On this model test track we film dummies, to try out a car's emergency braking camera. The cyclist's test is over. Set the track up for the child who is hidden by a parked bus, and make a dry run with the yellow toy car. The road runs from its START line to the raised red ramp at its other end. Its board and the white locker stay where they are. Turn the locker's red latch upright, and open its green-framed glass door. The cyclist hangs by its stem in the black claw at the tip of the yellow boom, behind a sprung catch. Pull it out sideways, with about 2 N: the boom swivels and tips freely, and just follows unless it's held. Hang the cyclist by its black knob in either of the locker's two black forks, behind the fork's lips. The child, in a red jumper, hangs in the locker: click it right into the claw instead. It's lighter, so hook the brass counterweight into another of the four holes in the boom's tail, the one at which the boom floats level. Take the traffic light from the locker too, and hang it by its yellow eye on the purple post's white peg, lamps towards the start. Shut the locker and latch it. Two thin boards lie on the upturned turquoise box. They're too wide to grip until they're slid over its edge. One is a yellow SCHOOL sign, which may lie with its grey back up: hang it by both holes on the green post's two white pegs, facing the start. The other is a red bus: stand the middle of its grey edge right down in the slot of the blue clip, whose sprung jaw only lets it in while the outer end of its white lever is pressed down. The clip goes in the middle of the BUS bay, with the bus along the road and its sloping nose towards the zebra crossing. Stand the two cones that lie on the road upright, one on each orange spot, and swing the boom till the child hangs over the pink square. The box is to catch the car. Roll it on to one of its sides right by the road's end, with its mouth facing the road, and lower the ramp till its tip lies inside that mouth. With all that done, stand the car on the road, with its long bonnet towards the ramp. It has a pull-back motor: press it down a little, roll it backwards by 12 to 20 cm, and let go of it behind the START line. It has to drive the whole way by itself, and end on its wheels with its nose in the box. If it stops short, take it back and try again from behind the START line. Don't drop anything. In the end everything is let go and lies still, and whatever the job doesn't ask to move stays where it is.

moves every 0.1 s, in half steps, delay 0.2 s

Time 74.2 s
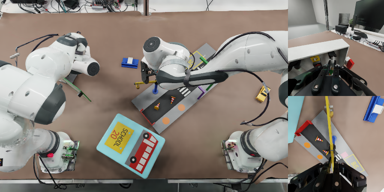C570 R528721353526597502493500600009e606601301 L383729405439552560569499572012e417606292

L467508519503498506490e545536509
L467508519503496506490e544536508
L468506517502496508490
L468504517504496509490
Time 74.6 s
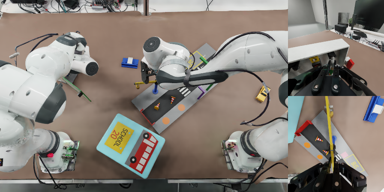C570 R528721353526597502493500600009e606601301 L383729405440553560570499571012e418606292

L471504516502496508490
L474510513503496506490
L478516511503496506490
L486520508502498505490
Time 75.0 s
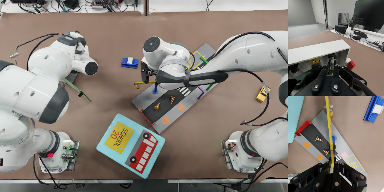C570 R528721353526597502493500600009e606601301 L381729406439552560570499572012e420607292

L492522507
L495520504e537532504
L498518504e530528503
L499514502
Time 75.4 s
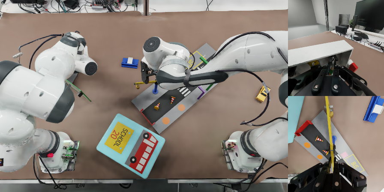C570 R528721353526597502493500600009e606601301 L379731407438551560569499572012e422610293

L499510502
L499508502
L501508503
L501506503
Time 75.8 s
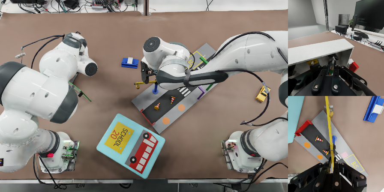C570 R528721353526597502493500600009e606601301 L379731407438551560570500572012e424611293

L499506502
L499504502
hold
hold
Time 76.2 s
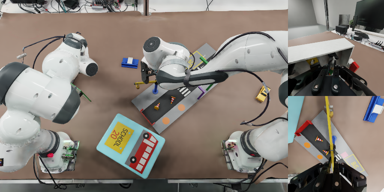C570 R528721353526597502493500600009e606601301 L379732407437550560569500573012e425613293

hold
hold
L502500501498500499514
L502500501498500499513
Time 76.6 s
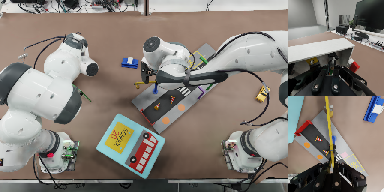C570 R528721353526597502493500600009e606601301 L379732407437550560569500573012e426613293

L502500501498500499513
L502500501498502499507
L504500502
L505498503
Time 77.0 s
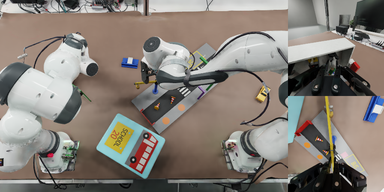C570 R528721353526597502493500600009e606601301 L379733407437550559568500573025e426613293

L505496503
L504496502
L504496502
hold
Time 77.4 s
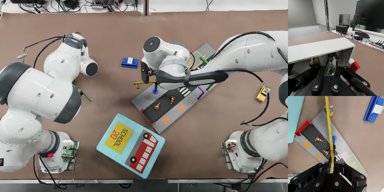C570 R528721353526597502493500600009e606601301 L379733407437550559569500573025e426613293

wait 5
L510498490
L520498479
L533498468
L540498456
L539498432500486500500e489476453
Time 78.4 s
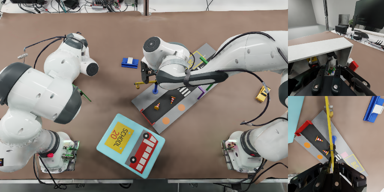C570 R528721353526597502493500600009e606601301 L381732407438550561570500571025e426613292

L534500409500474500500e479468450
L513500400498460499500
L494502399496450498500
L477504403495444497500
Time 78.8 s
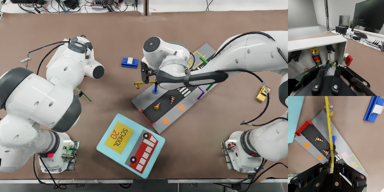C570 R528721353526597502493500600009e606601301 L388732401434548558565499576025e427612287

L472506414493446496500
L477504433494456494500
L484502446496462495500
L486502451496466495500
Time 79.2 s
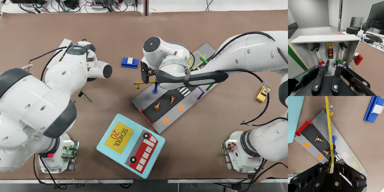C570 R528721353526597502493500600009e606601301 L385732390422548541546499589025e425610286

L489502453496468495500
L492504457496472495500
L494504460496474495500
L494504460495476497500
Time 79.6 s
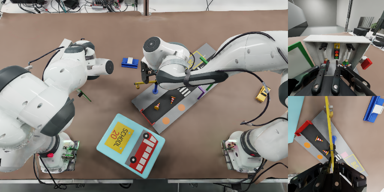C570 R528721353526597502493500600009e606601301 L383731386418548531534499594025e424610287

L495504459495476497500
L497504460495476497500
L499504465496480495500
L500504470496484495500
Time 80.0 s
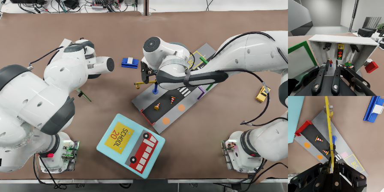C570 R528721353526597502493500600009e606601301 L382731383416548524527499596025e424610288

L501504473495488497500
L501504473495490497500
L503506474495490497500
L503506474495490497500
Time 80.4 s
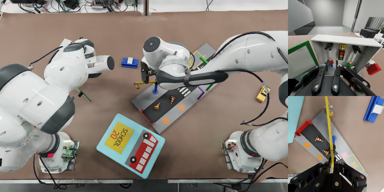C570 R528721353526597502493500600009e606601301 L382731383415548522524498597025e424610288

L503504479495492497500
L502502488497494496500
L501500494
hold
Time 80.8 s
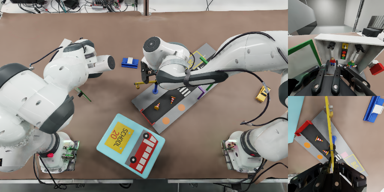C570 R528721353526597502493500600009e606601301 L382732380415549518521500598025e423609289

hold
hold
hold
hold
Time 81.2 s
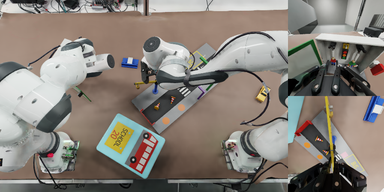C570 R528721353526597502493500600009e606601301 L382732380416551517519500598025e422608289

hold
hold
hold
hold
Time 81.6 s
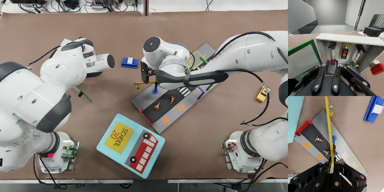C570 R528721353526597502493500600009e606601301 L382732380416551517520500598025e422608289

hold
hold
hold
hold
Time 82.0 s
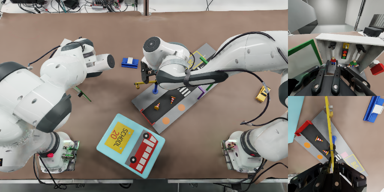C570 R528721353526597502493500600009e606601301 L382732380416551517520500598025e422608289

hold
hold
hold
hold
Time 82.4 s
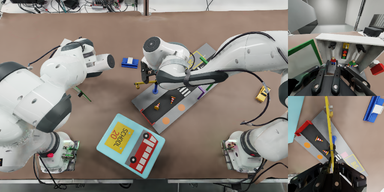C570 R528721353526597502493500600009e606601301 L382732380416551517520500598025e422608289

hold
hold
hold
hold
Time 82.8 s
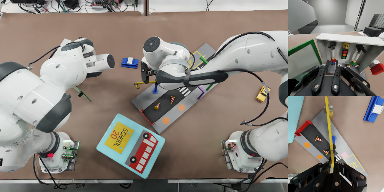C570 R528721353526597502493500600009e606601301 L382732380415551517520500598025e422608289

hold
hold
hold
hold
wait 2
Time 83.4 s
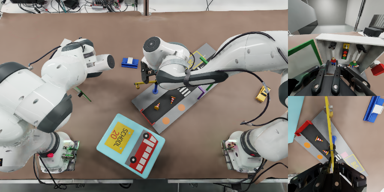C570 R528721353526597502493500600009e606601301 L382732380415550517520500598025e422609289

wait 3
L480500503
L465500506
L465502506
L463504509
L465504510
L466504513499506502500
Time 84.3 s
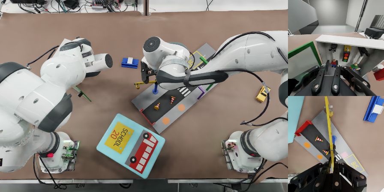C570 R528721353526597502493500600009e606601301 L378732380415550515517500598025e422609289

L472502514499508502500
L474502515499508502500
L475502516499508502500
L478502515500508500500
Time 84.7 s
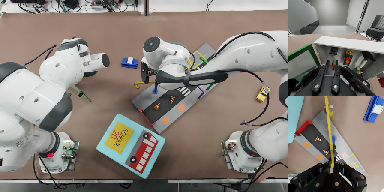C570 R528721353526597502493500600009e606601301 L374732380415550515517499599025e422609289

L476502514498506499500
L475504516498506499500
L478504515498506499500
L483504514497506501500
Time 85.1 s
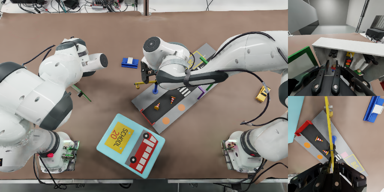C570 R528721353526597502493500600009e606601301 L372732380415550515517499599025e422609290

L487504511497508501500
L492502511497508501500
L492504511497508501500
L493502512497508501500
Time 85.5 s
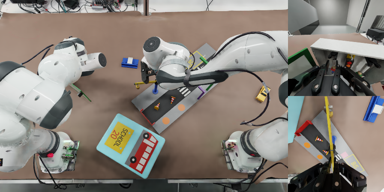C570 R528721353526597502493500600009e606601301 L370732381415550515517499599025e422609290

L493504508
L495504504
hold
hold
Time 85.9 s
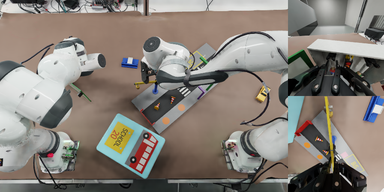C570 R528721353526597502493500600009e606601301 L369732382415549517520500598025e421609291

L505502498
L505500498
hold
hold
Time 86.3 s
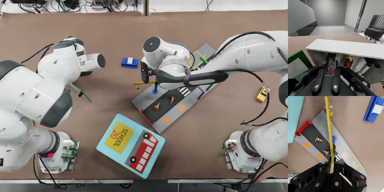C570 R528721353526597502493500600009e606601301 L369732382415549518521501598025e421609291

hold
hold
L500498500501498498475
L500498500501498498475
L502498501501498498475
